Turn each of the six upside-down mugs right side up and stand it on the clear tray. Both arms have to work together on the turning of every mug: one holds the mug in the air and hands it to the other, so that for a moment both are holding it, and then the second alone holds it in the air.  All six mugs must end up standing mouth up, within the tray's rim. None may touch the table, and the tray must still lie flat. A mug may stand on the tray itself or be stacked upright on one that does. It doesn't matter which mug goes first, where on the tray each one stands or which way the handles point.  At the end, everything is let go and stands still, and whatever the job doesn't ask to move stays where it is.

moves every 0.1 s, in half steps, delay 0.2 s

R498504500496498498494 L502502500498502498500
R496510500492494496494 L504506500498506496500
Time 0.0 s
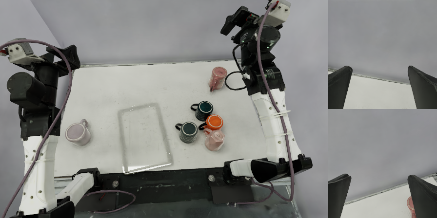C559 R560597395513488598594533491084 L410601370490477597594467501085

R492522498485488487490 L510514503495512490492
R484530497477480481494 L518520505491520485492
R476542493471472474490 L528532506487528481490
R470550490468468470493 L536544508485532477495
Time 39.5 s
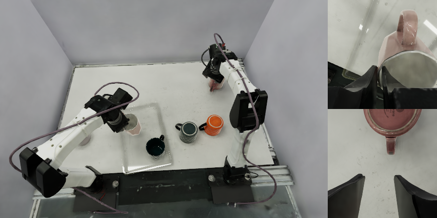C559 R559694414524582553585508449043 L444693340482594529575494566005

R530480504511500477500 L472510494499490516495
R526480499509500478500 L474508495501490514495
R524482497509500478500 L474510497501490514495
R522484495509500478500 L478510499501492514495
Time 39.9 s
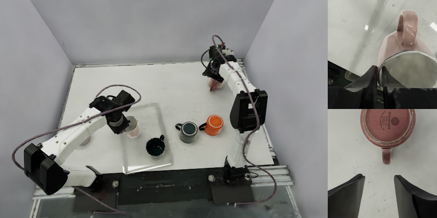C559 R561694416528578556586506449043 L443696339478594526574498567005

R520482495507500478500 L480508501503492512495
R518480495507500480500 L480502501503492510495
R516478495505500484500 L480498501503492510495
R514480493505502486500 L480492501505492510495
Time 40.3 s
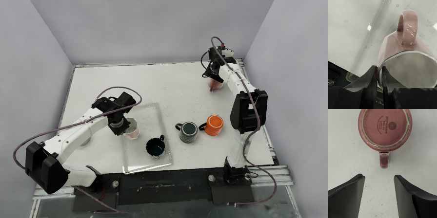C559 R562694416530576557586504450043 L443698338477594525574500568005

R515482489503502486500 L480492501505492510495
R515482489503502486500 L478492501503492510495
R515482489503502486500 L478492501503494510495
R513482489503502488500 L478492499503494510495
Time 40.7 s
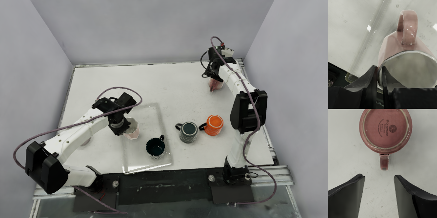C559 R562694417531575558586503450043 L443698338477594526573500568005

R513484489503502488500 L478492501503494510495
R513484489503502488500 L478492499503494510495
R513484489503502488500 L478492499503494510495
R513484489501502488500 L478492499503494510495
R513484487501502488500 L478492499503494510495
R511484489501500488500 L478490499503494510495
R511486489501500490500 L480492499503494510495
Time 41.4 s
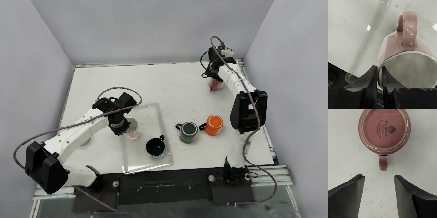C559 R563693417532575558586503449043 L443698339477594526573500568005

R509488488501500490500 L482492497502494508495
R509490488500500492500 L484492495500496506495
R509490490500500492500 L486492493500496506495
R509490490500500492500 L486494493500496506495
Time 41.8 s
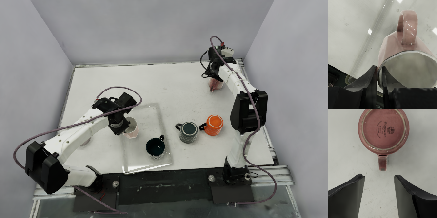C559 R563693416533574558586502449043 L442698339474593527573500569005

R508490492500500492500 L486494493500496506495
R508488492500500492500 L488494493
R508488492500500492500 L488494493
R508488492500500492500 L488494493
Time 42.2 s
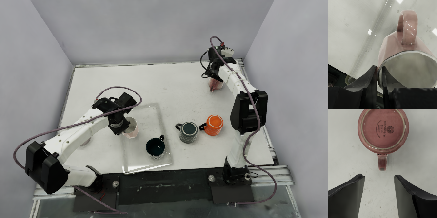C559 R563693416533574558586502450043 L442698339474593527572500569005

R508490492500500492500 L488494493
R508490492500500492500 L488494493
R506490492500500492500 L490494493
R506492492500500494500 L492494496
R506494492 L496494498
R506494492 L500494500
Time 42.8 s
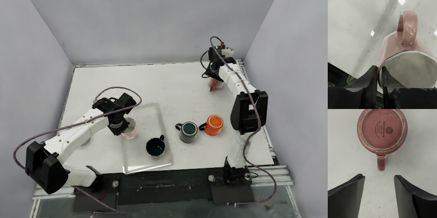C559 R563692416533574559586501450043 L441698338472592526571502570005

R506494492 L500494502
R506494494 L500494502
R504502502502504494500 L500498500498492496495
R503510512502504494500 L498502500496484496495
R501536514504508494500 L498508500492472494495
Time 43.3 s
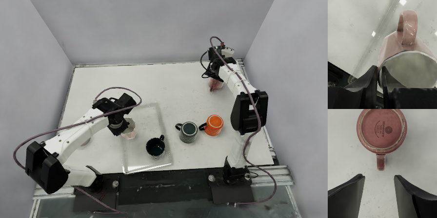C559 R564692416534574559586500450043 L440698338471592526571502570005

R501562512504510494500 L500516498489460489495
R505592512500508494500 L504520500489464489495
R509606515500508496500 L506520500493470490495
R517600527500506498500 L510518501495482490495
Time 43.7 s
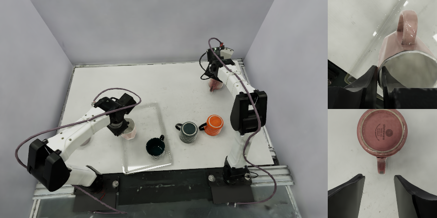C559 R564698417537571560586499449043 L439701338469593519560504580005

R522596533502506498500 L510518499497490490495
R526578535502506500500 L508522498496494492495
R526564531 L506526496494496494495
R527546523 L506522498496496494495
